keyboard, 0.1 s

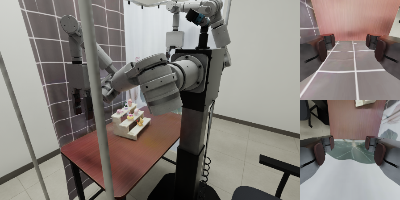R 208 160 1343, -2 100 -3, -80 0 60, 101. L -375 362 744, -2 100 -7, 79 -3 -61, 102. Camera 651, 0 34 94, 100 0 0

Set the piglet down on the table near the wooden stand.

L> a3 r2 w18 j1
